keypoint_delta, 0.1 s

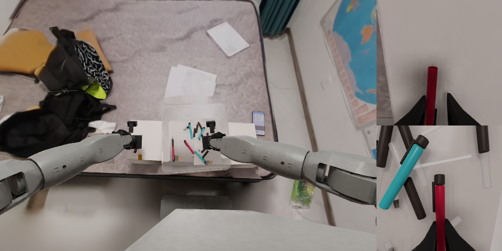R 113 947 279, -8 96 28, 99 5 12, 9. L -271 948 273, 3 98 20, 100 -3 -1, 23. Base. Head 0 68. Camera 1094, 0 93 37, 100 0 0

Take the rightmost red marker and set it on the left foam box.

R496497498502499501485499499 L500476498515498498506503498 B500500500
